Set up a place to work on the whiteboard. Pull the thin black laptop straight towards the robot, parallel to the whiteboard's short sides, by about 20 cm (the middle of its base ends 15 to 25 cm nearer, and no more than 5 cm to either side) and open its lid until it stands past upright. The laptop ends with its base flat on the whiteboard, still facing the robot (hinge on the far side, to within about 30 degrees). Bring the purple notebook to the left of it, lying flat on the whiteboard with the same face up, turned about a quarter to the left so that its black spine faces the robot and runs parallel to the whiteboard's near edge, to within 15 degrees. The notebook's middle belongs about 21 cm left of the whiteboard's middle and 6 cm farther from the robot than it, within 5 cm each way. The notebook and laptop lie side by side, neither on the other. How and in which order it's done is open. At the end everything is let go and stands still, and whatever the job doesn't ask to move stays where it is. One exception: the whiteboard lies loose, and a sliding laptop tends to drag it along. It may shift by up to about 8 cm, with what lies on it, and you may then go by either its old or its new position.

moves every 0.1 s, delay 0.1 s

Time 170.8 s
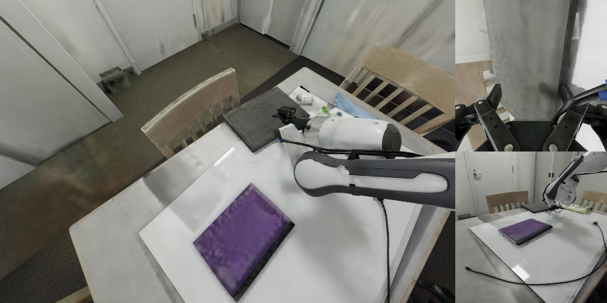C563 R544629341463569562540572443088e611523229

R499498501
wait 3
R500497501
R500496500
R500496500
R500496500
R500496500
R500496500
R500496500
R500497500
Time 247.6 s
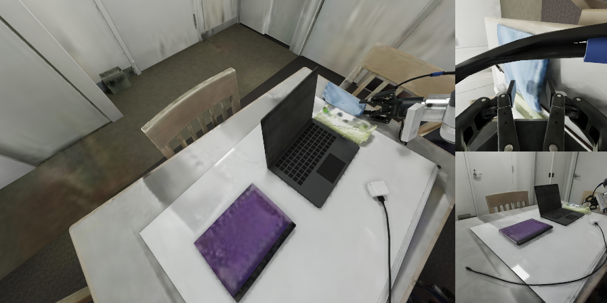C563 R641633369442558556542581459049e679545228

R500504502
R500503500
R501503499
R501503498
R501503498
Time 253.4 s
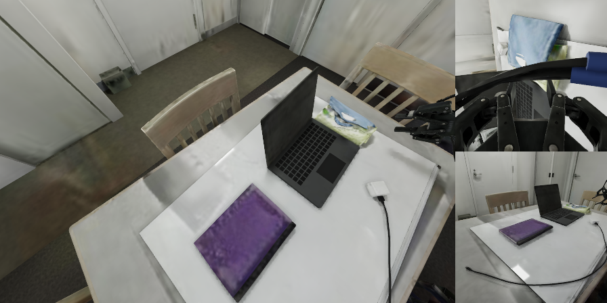C563 R641611331442563551546578457050e697509204

R501495489
R500495492
R500496495
R499497498
hold
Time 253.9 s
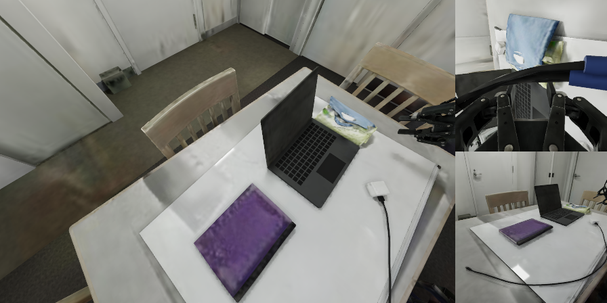C563 R642610328444565551548576456050e696506203

hold
R499500502
R499500503
R499500503
R499500503
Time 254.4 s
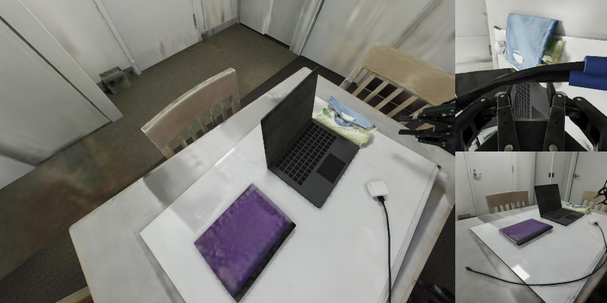C563 R642610327444565551548576456050e696505203

R499500503
R499500503
R499500503
R500483497501500501538
R501465492501501501538
R503451485500500501535
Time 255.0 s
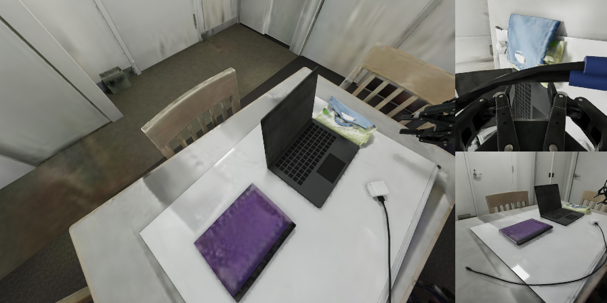C563 R641606328443564552547577457062e696503201

R506444478499500500526
R504461478497499499518
R502479481496499498509
R500495485495499498500
R498501490495500499500
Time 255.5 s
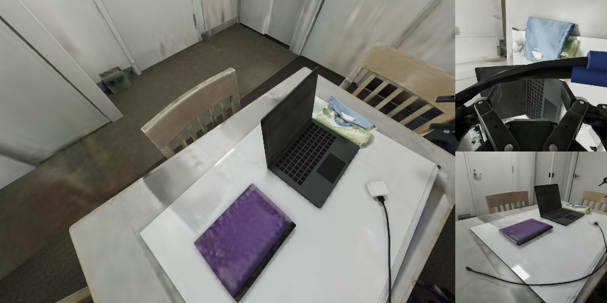C563 R643592324444562554548578460088e696496193

R498501493495500500500
R499500495496500501500
R500499495496500500500
R500499495496500500500
R500499495496500500500
R500499496496500500500
R500499496496500500500
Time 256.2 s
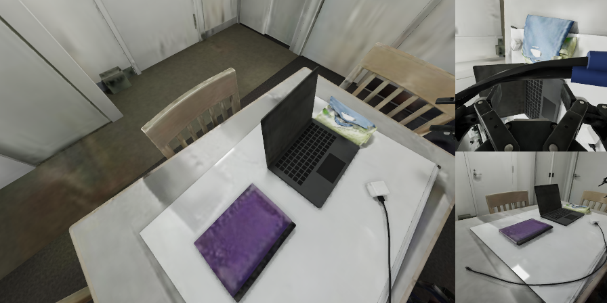C563 R643592323443563554548578459088e696495193

R501500496496500500500
R501500496497500500500
R501501496497500500500
R501501497497500500500
R501501497497500500500
R501501497497500500500
R501501497497500500500
R501501497497500500500
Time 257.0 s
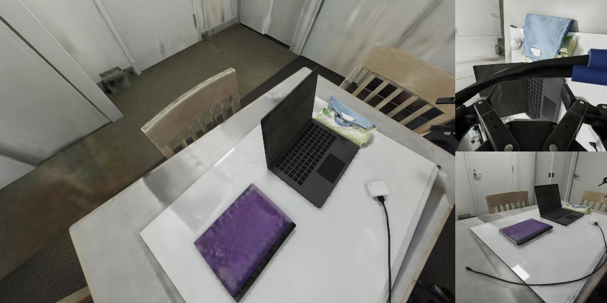C563 R642592323443563553547578459088e695494193

R502500497
R502500498
hold
hold
hold
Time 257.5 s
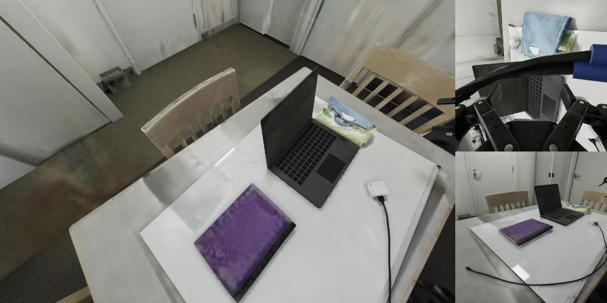C563 R643592322443564552547577457088e695493192

hold
hold
hold
hold
hold
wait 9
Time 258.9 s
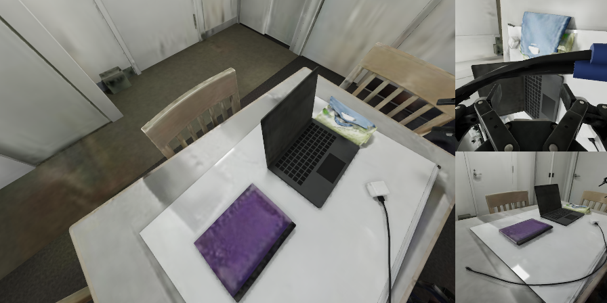C563 R643592322443564551548577457088e694493192

done
